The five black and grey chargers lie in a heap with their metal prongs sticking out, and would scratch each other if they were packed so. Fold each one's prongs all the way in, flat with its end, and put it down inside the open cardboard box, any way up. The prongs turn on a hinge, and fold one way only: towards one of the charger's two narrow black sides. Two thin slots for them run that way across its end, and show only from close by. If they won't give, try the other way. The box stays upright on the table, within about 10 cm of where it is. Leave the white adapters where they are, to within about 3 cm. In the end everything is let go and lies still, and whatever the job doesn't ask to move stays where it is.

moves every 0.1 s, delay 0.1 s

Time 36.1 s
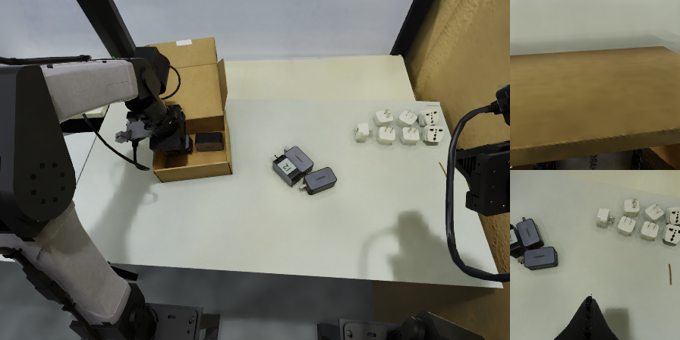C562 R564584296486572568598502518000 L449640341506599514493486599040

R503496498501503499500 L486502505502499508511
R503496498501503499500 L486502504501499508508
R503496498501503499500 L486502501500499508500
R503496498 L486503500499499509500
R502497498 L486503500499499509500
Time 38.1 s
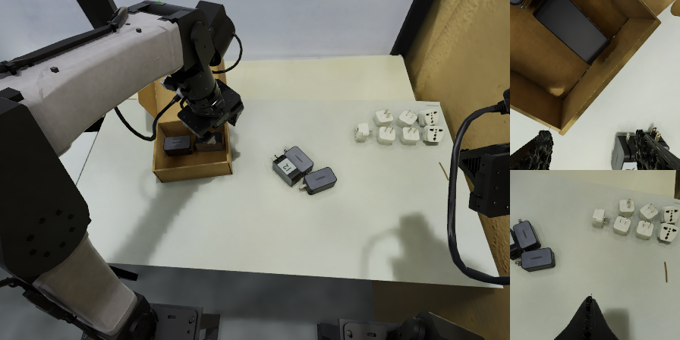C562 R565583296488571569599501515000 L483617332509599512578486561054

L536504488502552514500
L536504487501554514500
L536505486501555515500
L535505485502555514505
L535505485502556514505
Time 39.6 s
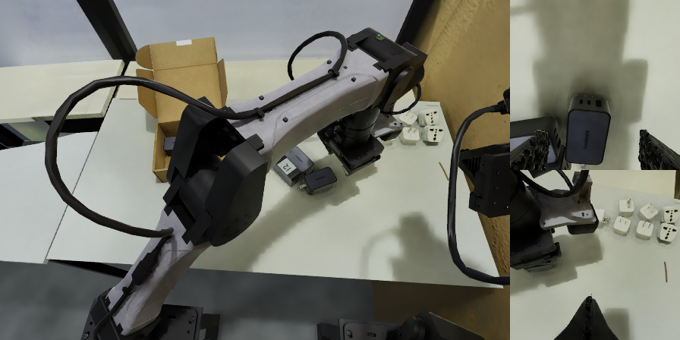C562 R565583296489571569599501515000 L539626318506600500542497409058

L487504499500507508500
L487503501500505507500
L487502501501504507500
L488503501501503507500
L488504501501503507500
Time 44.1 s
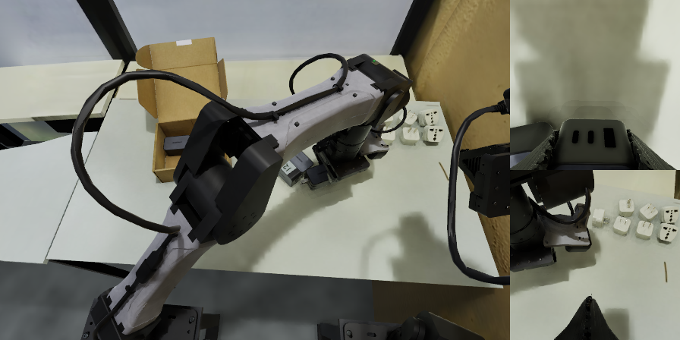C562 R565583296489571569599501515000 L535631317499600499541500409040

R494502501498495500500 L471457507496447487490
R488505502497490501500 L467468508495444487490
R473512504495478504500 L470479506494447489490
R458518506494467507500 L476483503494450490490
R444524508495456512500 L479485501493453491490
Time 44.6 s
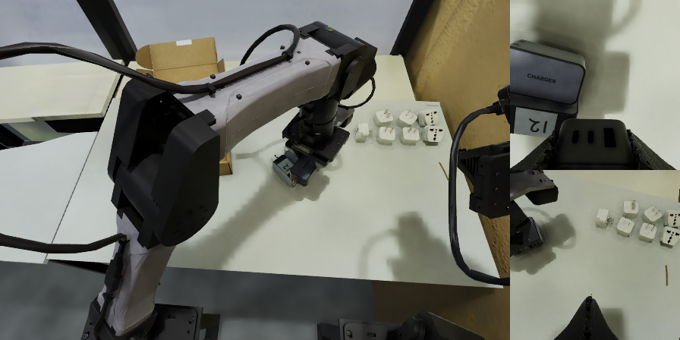C562 R561584296480573565596501528000 L522624318508599493586490449040

R437523507498451515500 L477486501492454491490
R434521505504450518500 L477484502492454492490
R431521502508450521500 L476483503492454492490
R429522500512452525500 L476482504491452493490
R430523503516454528500 L475481503490450493490
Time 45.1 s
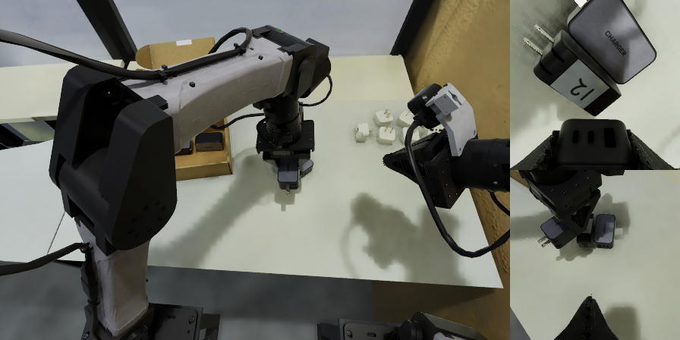C562 R541595300437567539564516575000 L510625317516598487599484503040

R430521507520461529500 L475480504489448493490
R431519511522467529500 L474480503487448493490
R433517513520476525500 L475480503486448494490
R438515517517483521500 L475481502484448494490
R452509516511490516500 L475482501484450495490
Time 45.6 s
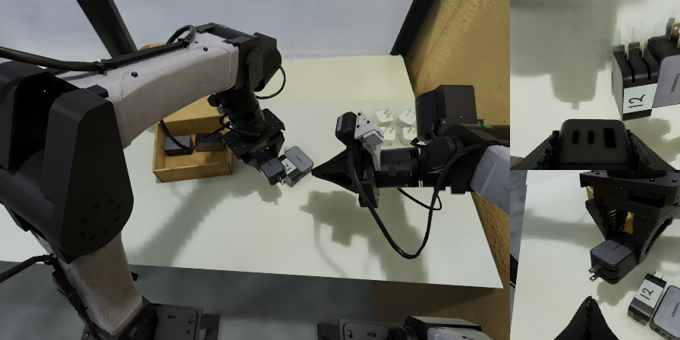C562 R516607303411542518524511596000 L499623318528595483577488562040

R465504514506495512500 L476483500483452496490
R480499509503497509500 L482483499486461496490
R487500501500497507500 L488484498489470496490
R492503495497497506500 L494485495493481497490
R492506491495497505500 L498485495496489497490
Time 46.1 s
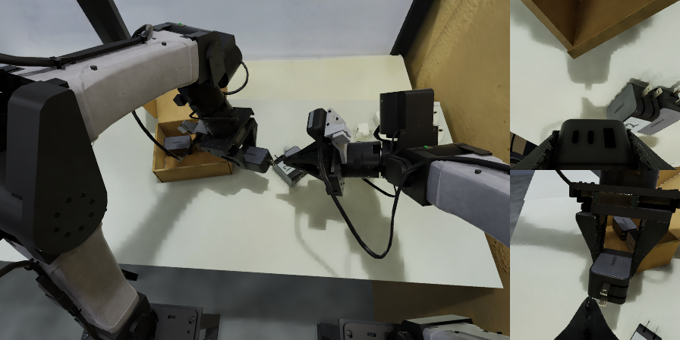C562 R509606310408533520522503597000 L491622319536592482543501590040

R493508489494496504500 L499486494498493497490
R493509488494496504500 L498486495499495497490
R493509487494496504500 L498486495500496498490
R493509487494496504500 L497486495500496498490
R493510487494496503500 L497486495500496498490
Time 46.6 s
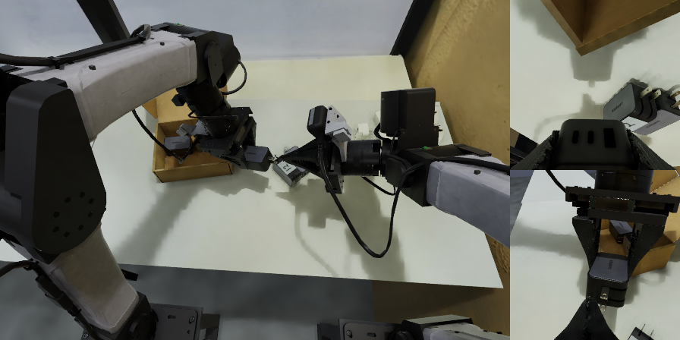C562 R509605310408533521523502597000 L492622319537591482540502592040

R493509487494495503500 L497486495500497498490
R493509487494495503500 L497486495500497498490
R493509487494496503500 L497487495500497498490
R493509487494496503500 L497486495500497498490
R493509487494495503500 L497486495500497498490
R493509487494496503500 L497486495500497498490
R493509487494496503500 L497486495500497498490
R494509487494496503500 L497486495500497498490
R494509487494496503500 L497488495500497498490
R494509487494496503500 L498493494
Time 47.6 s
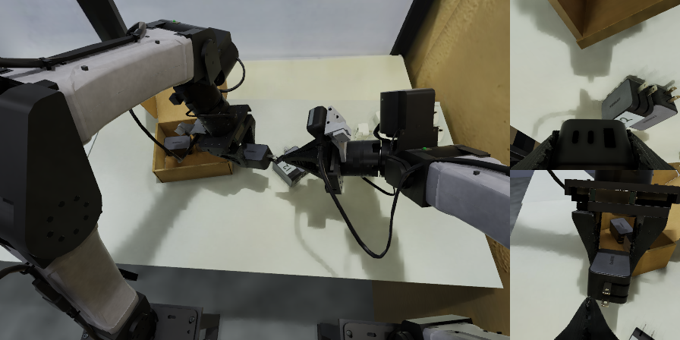C562 R508606310408533521523503597000 L491619319539591484539499592040

R494509487494496503500 L499499495
R494509487494496503500 L499502495
R494509487494496503500 L499502496
R494508489494496503500 L499502496
R496505493496497502500 L499502497
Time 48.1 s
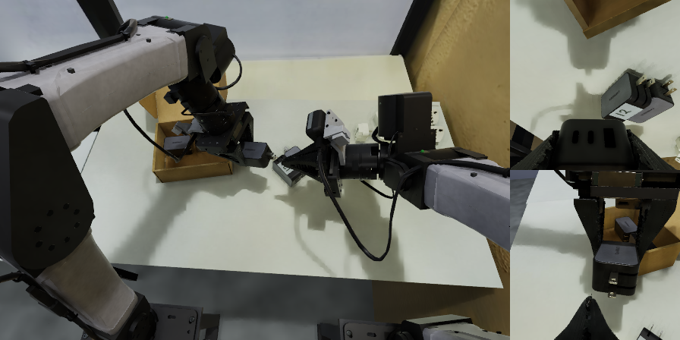C562 R507607307407532518521506598000 L491618319540591485538499593040

R498502497498498502500 L499503497
R499501498 L499502497
R499501498 L499502497
L499502498
L500502498
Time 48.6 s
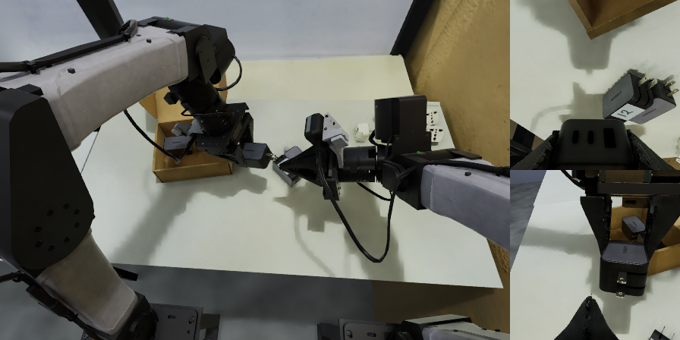C562 R507607307406531516519508598000 L491618318539590484538500593040

L500501498
R498502502500501499500 L499501498
R497502505500503497500 L500501498
R496503508500504496500 L500501498
R498504509500505495500 L500501498
R498504511501506494500 L500501498
R497505511501506494500 L500501498
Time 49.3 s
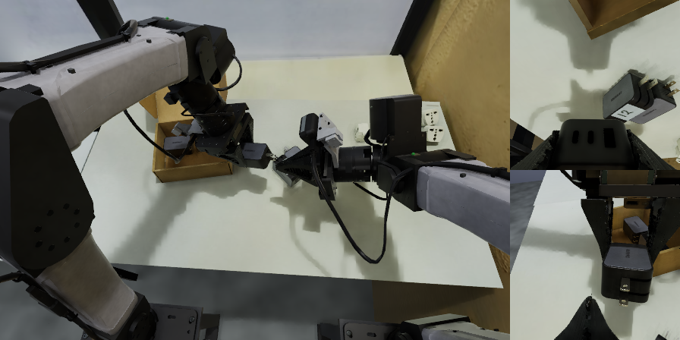C562 R505608307407533516520509598000 L491618318539590484537500593040

R496504511501506494500 L500501499
R496504512502507494500 L500501499
R496503513502507494500
R497503512502507495500
R500502514503508495500
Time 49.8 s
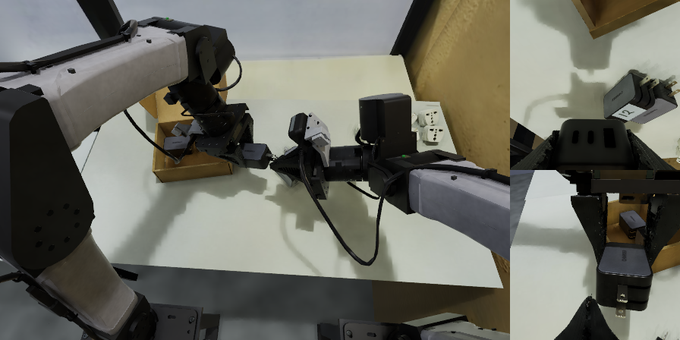C562 R502609308409537519523508597000 L491618318539590484537501593040

R503501516503508495500
R504501514503508496500
R505501515503508496500
R505500516504508496500
R505500515504508496500
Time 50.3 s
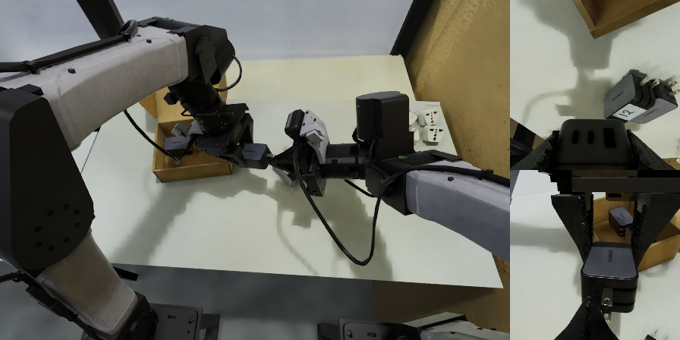C562 R502610311411539524528507596000 L491618318539590483537501593040

R505500515504508496500
R506500517504509495500
R506500518504510495500
R506501519504511494500
R506501520505512494500
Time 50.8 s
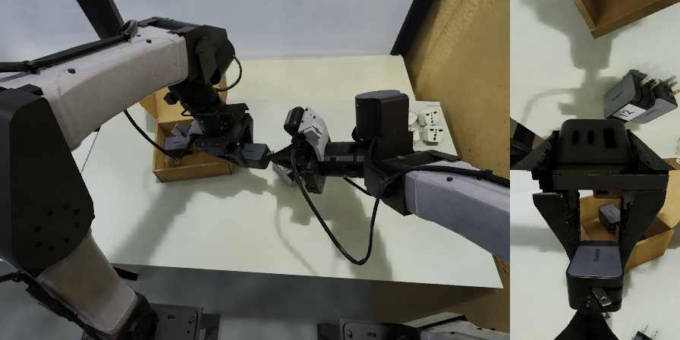C562 R503610313413541529534505594000 L491618318539590483537501593040

R506500521505512494500
R505500521505512493500
R503500521505513493500
R502500519505512494500
R501499518505512494500
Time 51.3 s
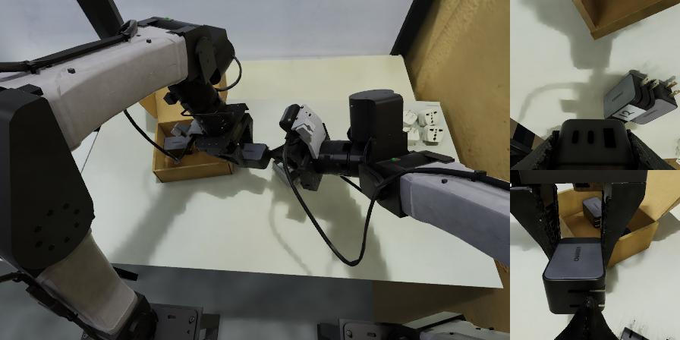C562 R502611316418545536541502591000 L490619318539591484536501593040

R500500518505512493500 L502501498
R500499517505512494500 L502501498
R500500500500500500500 L504500497
R500500500500500500500 L507499497499502497490
L508498497499502497490
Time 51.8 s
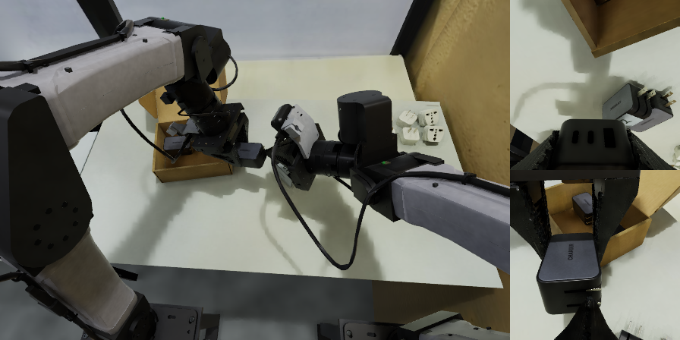C562 R501612317421548539545501589000 L489619319537592485535501593040

L508498497499502497490
L508498497499502497490
R507496498 L490506502497497508490
R513493495 L473514507494492518490
R529484487499502499500 L451511514494485529490
R544474480499503498500 L434505522495479537490
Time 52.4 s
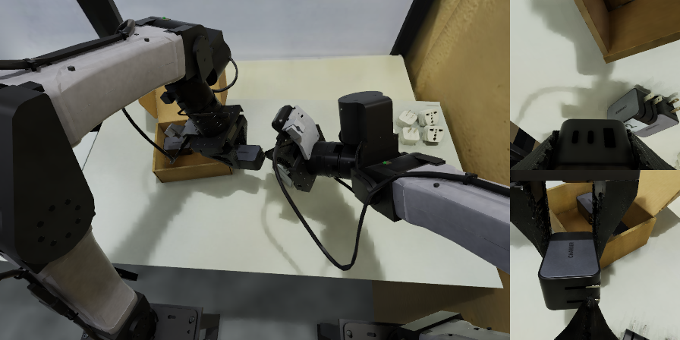C562 R503612316421548538545503589000 L485621319530593481532509594040

R555468475497508495500 L423497529500474540490
R558470470492511492500 L419492532503473540490
R559474469486518490500 L428500531505475536490
R560473471484523488500 L436508531506477532490
R563474471483529487500 L461525521504486522490
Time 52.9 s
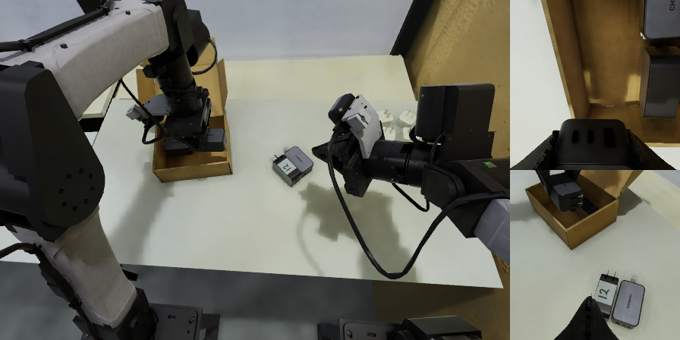C562 R525598309432554549561505579000 L463620329500599487498513599040

R566478471483533487500 L482537514503493514490
R569480470484537488500 L497539509503498508490
R570480469486539489500 L503539505501499506490
R568478470490540491500 L508533506502500505490
R566476470494539492500 L512530506502500504490
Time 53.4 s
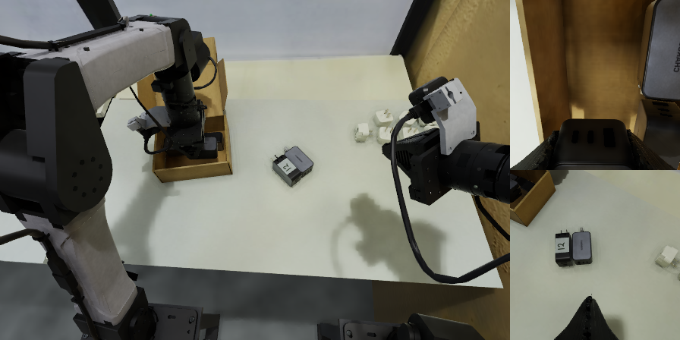C562 R550588302464568564589504545000 L462631329494599485491514599040

R552480475496532494500 L509531505503500504490
R540483479497525495500 L505534506503500504490
R523489486498516496500 L499535505502500504490
R515491490499510497500 L496535507502500504490
R509491492500507497500 L494530506501500504490
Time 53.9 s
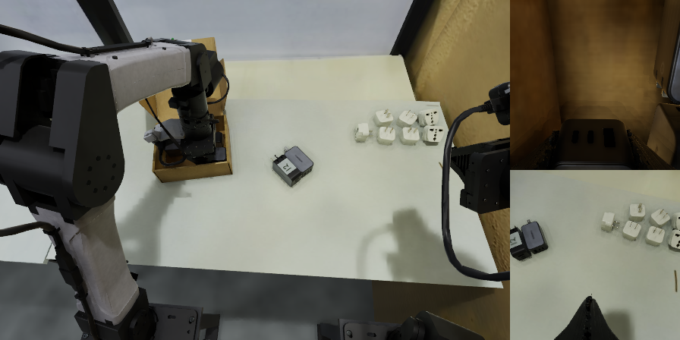C562 R563584297484571569598503520000 L464640328494599485492514599040

R508491493500506496500 L492527505501500505490
R508490494501505496500 L492524504500500505490
R508490494501505496500 L493524503500500505490
R507490494501504496500 L493514503501500505514
R507490494501504496500 L493504504503500504508
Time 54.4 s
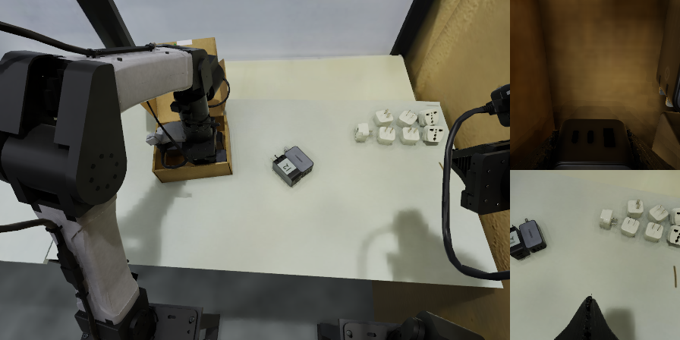C562 R563585297484571568598503519000 L464641329494599486492514599042

R507489494501504496500 L493504503502500504505
R507489495501504496500 L492504499501500505500
R507489495502504496500 L494489504503500504500
R507489495502504496500 L494474508505500503500
R507489495502504496500 L494456508504500503500
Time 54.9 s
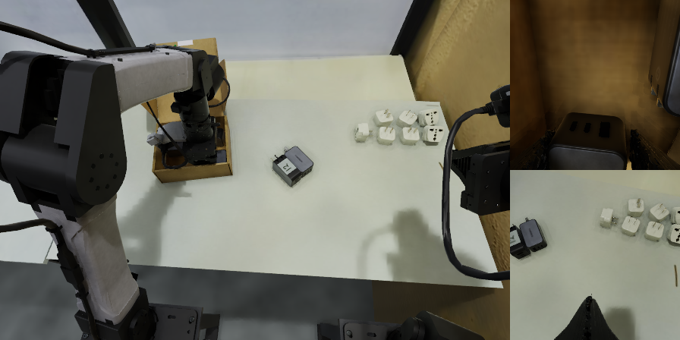C562 R563585297484572568598504519000 L465641329495599487492513599047

R507489495502504496500 L493439507504501503500
R507489495502504496500 L495433502502503504500
R507489495502504496500 L495435492498505505500
R507490496501504496500 L509449488500514507500
R505494497500503497500 L524460488505522508500
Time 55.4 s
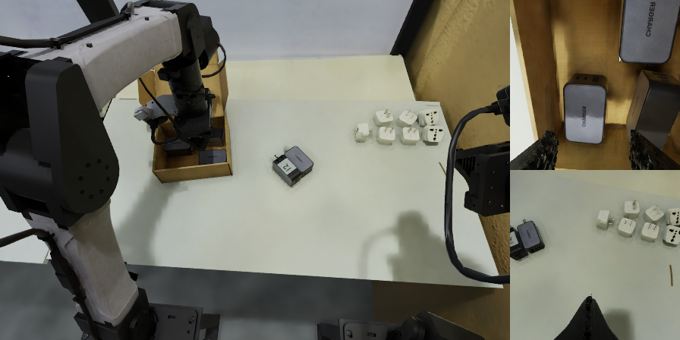C562 R564582296487570570599501517000 L466620332495599490494510599047

R503499498 L542479482507529508500
R502501499 L549491482509531507500
L548499481509530508500
L546505483508529509500
L547501486509529508500
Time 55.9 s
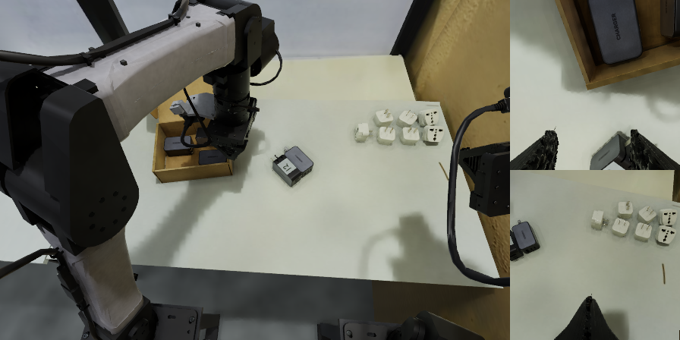C562 R565582296489571570599500516000 L489618320490599494531509595047

L548497487510530507500
L551499491511531508500
L554502494512532509500
L551513496510530511500
L545522496509529513500
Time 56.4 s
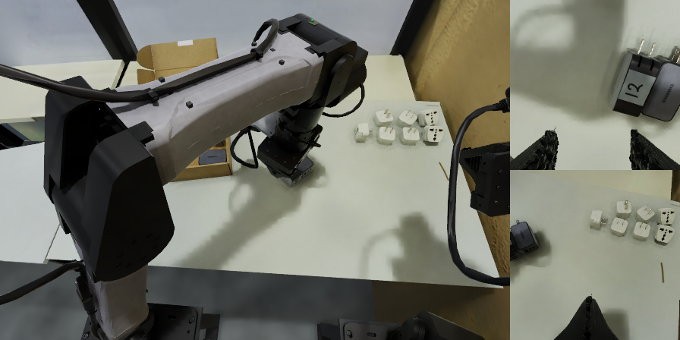C562 R565582296490571570599500515000 L513617310488599505565504576047

L527524502508521512495
L513523507508514510495
L503514513508508506500
L501509517509505505500
L499508517508504504500
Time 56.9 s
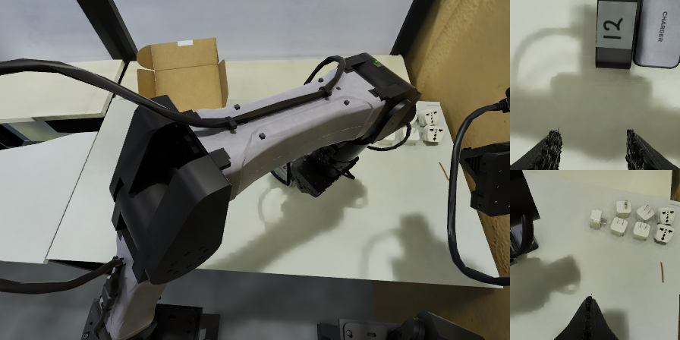C562 R565582296490571570599500515000 L521623306483598508576508564043

L498508515508503505500
L498508515507503505500
L498508514507503505500
L498508515507503505500
L498508514507503505500
L498508514507503505500
L498508515507502505500
L498508515507502505500
L498508514507502505500
L498508514507503505500
L498508514507503505500
L498508515507502505500
L498508515507502505500
L498508514507502505500
L498508514507503505500
L498508514507502505500
L498508515507502505500
L498508515507502505500
L498508514507502505500
L498508514507502505500
L498508514507502505500
L498508515507502505500
L500507520510502503500
L503504525513502500500
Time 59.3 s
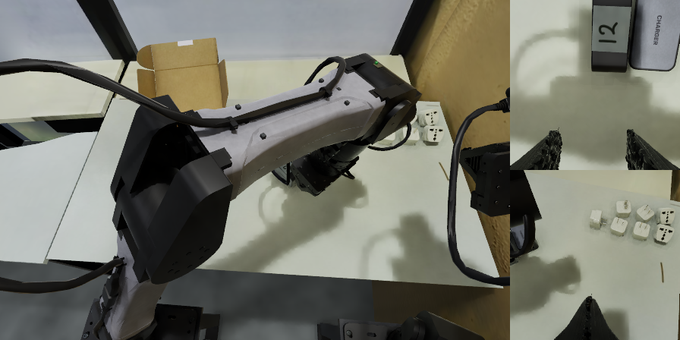C562 R565582296490571570599500515000 L521623307482598510577507563043

L500511530515502500500
L495518534515501501500
L494520530513500501500
L495517527511500500500
L497516522510501499500
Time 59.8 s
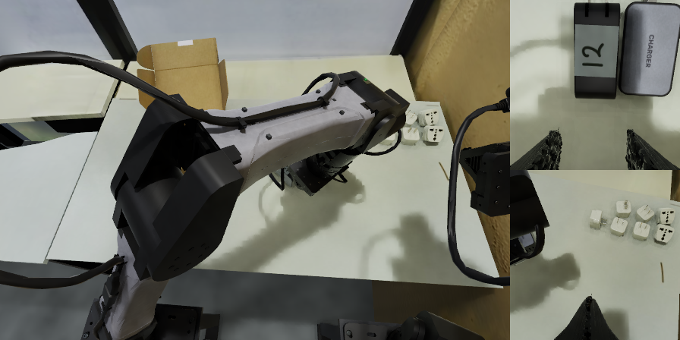C562 R565582296490571570599500515000 L520631312482597517577503564043

L498517518509501499500
L496515518508502500500
L494513520508502500500
L491501525509501499500
L488491527509501499500
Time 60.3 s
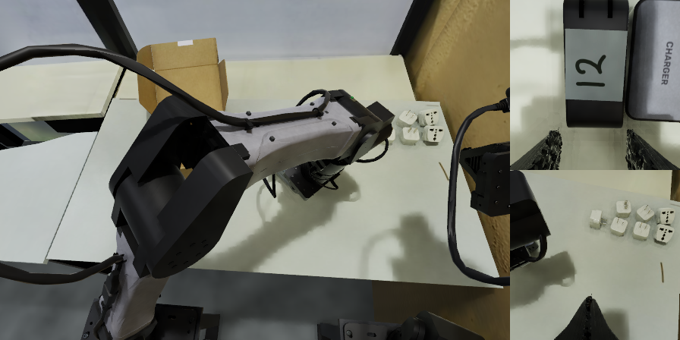C562 R565582296490571570599500515000 L518638312483597517578502563043

L487486529509501499500
L487485530509501499500
L487485528509500499500
L488485526509500499500
L492485521509500500500
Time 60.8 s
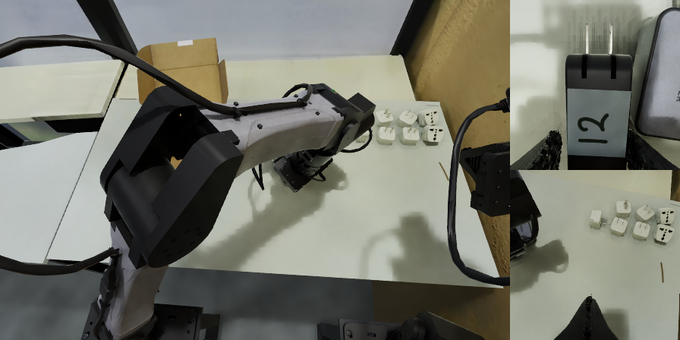C562 R565582296490571570599500515000 L514639318483597517577502563043

L495485518509500500500
L497491509506501501475
L498497502503501502475
L498497502503501502486
L498497503503501502489
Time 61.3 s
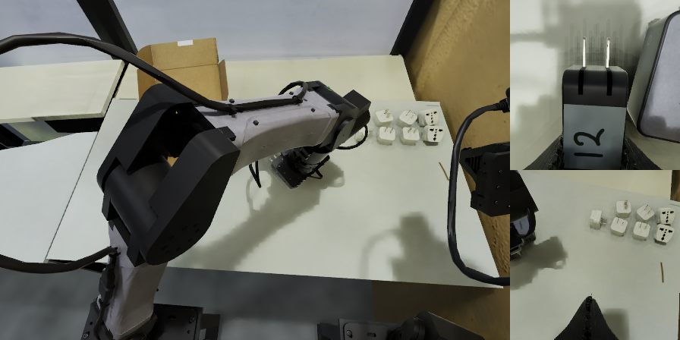C562 R565582296490571570599500515000 L513639318483597517577502563029

L492479507504501503489
L488462510505501504489
L491444507503507502490
L498428506501513498490
L495433505497530495490
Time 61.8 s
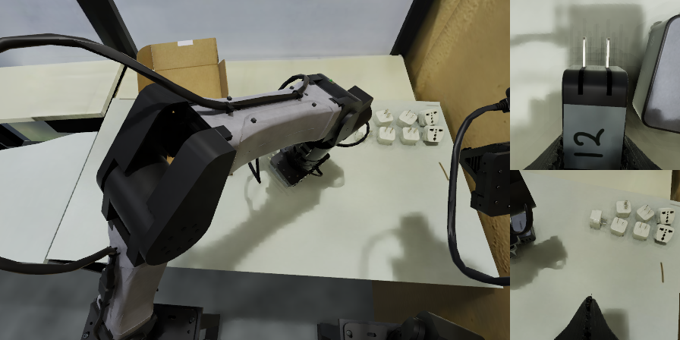C562 R565582296490571570599500515000 L513632318482597516580505559029

L490445503493545493490
L487463505495553492490
L491474509498555491490
R495503501499499504500 L492485506498553490490
R489506502497499509500 L495489506499551488490
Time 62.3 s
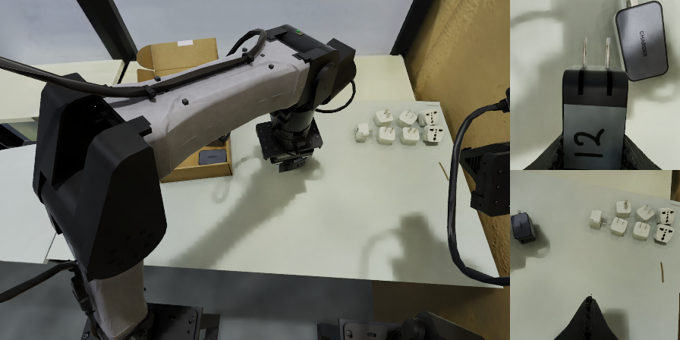C562 R565582296490571570599500515000 L508620318498600507599501510029

R475514505492499521500 L494490504500549487490
R461521508487498531500 L493489503501548485490
R450528510482498540500 L494487503503547483490
R444530509480498545500 L495487504503546482490
R441532508477499547500 L496485506507548479490
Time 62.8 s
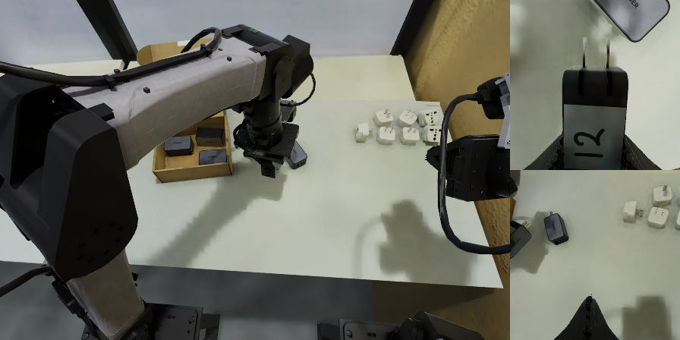C562 R554589300466574558594533514000 L502622316512599494590486459029

R440532508477499548500 L496484507509550477490
R440528512477499547500 L495483506512552475490
R439526513477499547500 L497481507514553473490
R438524516480498542500 L498482507517553472490
R437523517482498538500 L498482506518553471490
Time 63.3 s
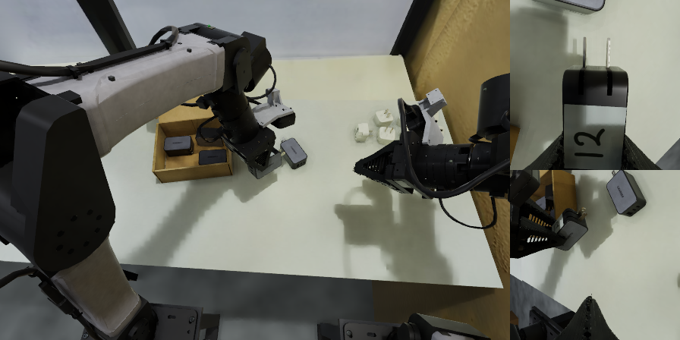C562 R532603303428561533563577494000 L497622317530594484549470418029

R440520519488499529500 L497483504520552470490
R444518521492499523500 L496482504522551469490
R457511519497500516500 L495483501522548469490
R469506517500501511500 L495483500522546469490
R483500511501502507500 L498485498518537474490
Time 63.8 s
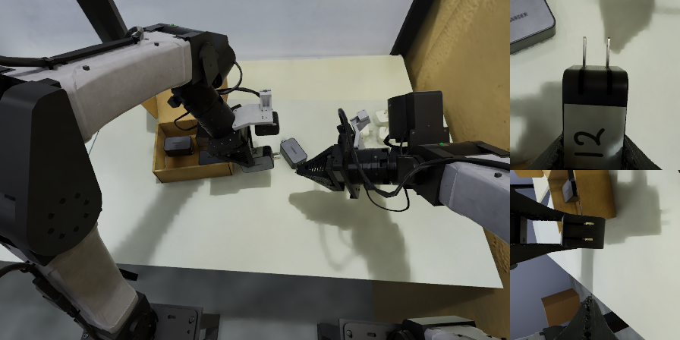C562 R513611309415547525544588483000 L492620319548585479489482402029

R490500505501501505500 L500487496514529478490
R495503500500500503500 L503490495509519485490
R497507496 L503493495504512489490
R497508494 L503495495501506493490
R497509493 L502495496500503495490
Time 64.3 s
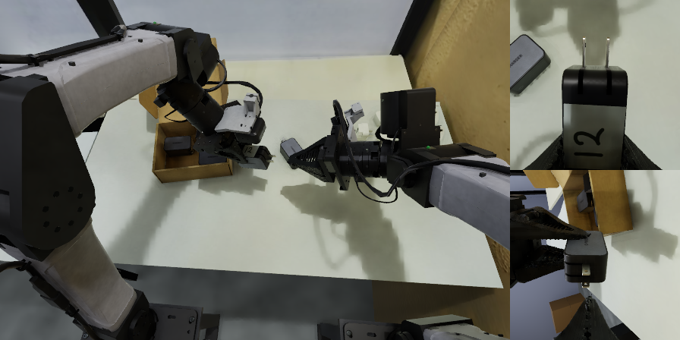C562 R511609312414543528541590485000 L492618319555581477464499407029

R497509493 L502496496499501495490
R497509493 L501496497498501496490
R497509493 L502496497498501496490
R497509493 L502495497498500496490
R497509493 L502495498498500496490
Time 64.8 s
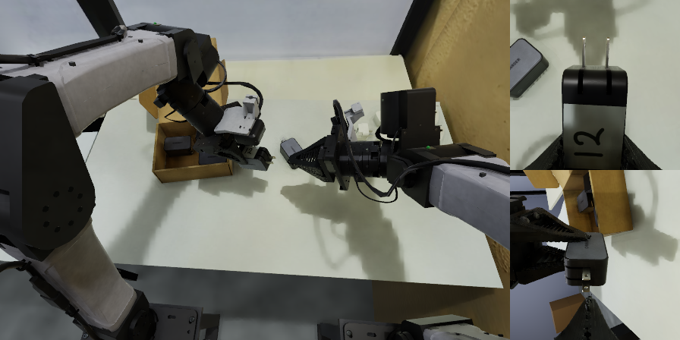C562 R511610312414543528540590484000 L492618318555580477462499407029

R497508494 L502495498498500496490
R497504496 L502495498498500496490
R498500498 L502496498498500496490
R498499499 L502496498498500496490
R499499498 L501496499499500497490
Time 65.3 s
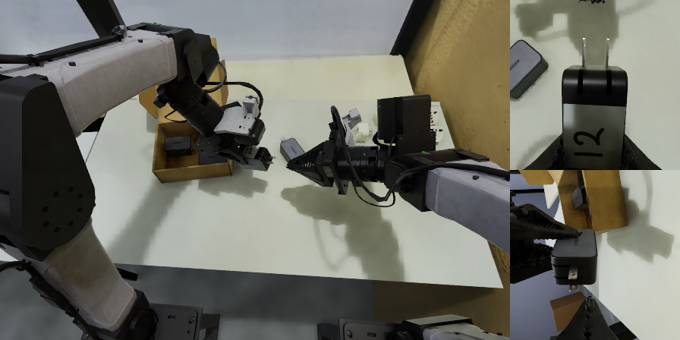C562 R511612311414544527540590483000 L492617318555580477462499407029

R499500498 L501497499499500497490
R499500498 L500497499499500497490
R499500498 L500497499499499497490
R499500498 L500497499
R499500498 L501497499
R499500498 L501497498
L501497499
L501497498
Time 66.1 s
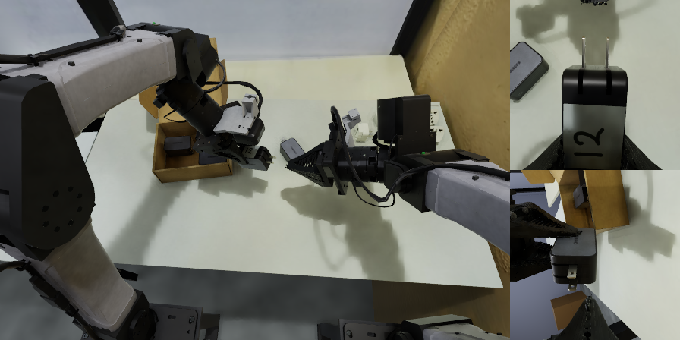C562 R511612310414543526540590484000 L492617318556580477462499407029

L501497498
L501497499
L501497499
R499501503500502499500 L501497498
R497501506500504497500 L501497499
R497502508500506496500 L501497498
R498503510499507494500 L501497498
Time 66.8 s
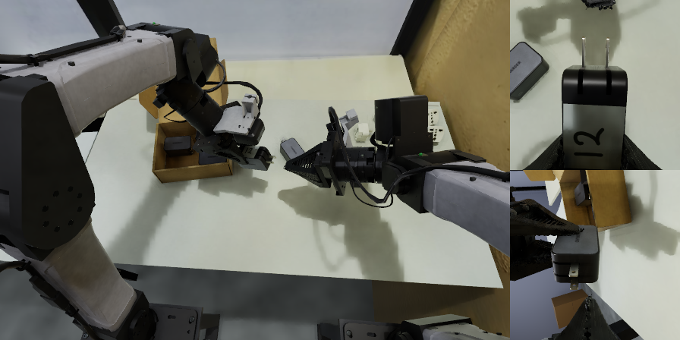C562 R509612310413543526540590483000 L492617318556579477462499407029

R499505511499508494500 L501497498
R499504511500508494500 L501497498
R498502511501507494500 L501497499
R498502511501507495500 L501498499
R498501510501507495500 L500498499
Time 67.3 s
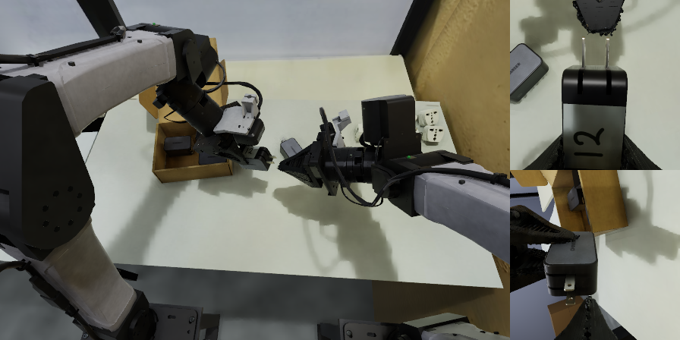C562 R506613311416547528543588480000 L493617318557579476463499407029

R498499510501506497500 L500498499
R498496509502505498500 L500498500
R497494509502505499500 L500498500
R499495509502504499500 L500498500
R499493508503503501500 L500498500
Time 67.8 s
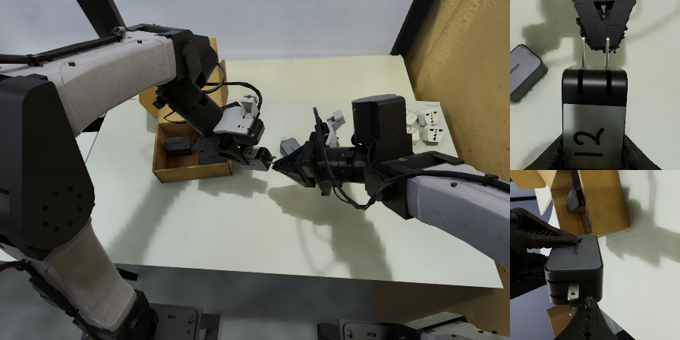C562 R504613311417548529543588479000 L493617318557578476463499407029

R499490507503502502500 L500498500
R498488506504501503500 L500498500
R497487505504500504500
R496486505504500504500
R495485506504500504500
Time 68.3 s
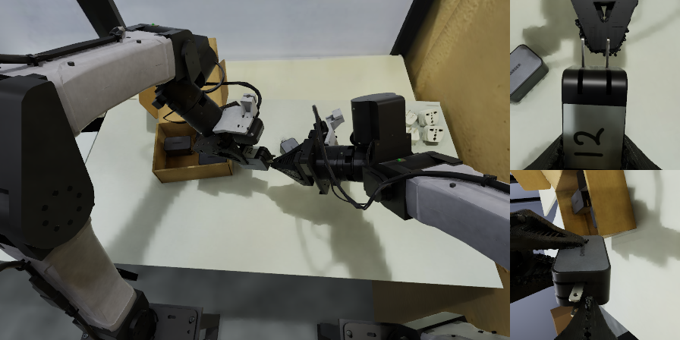C562 R503612312416546529541589479000 L492617318558578476463499407029

R495486506504500504500
R496487509505502502500
R496488512505504501500
R497490513505505500500
R496491515505507499500
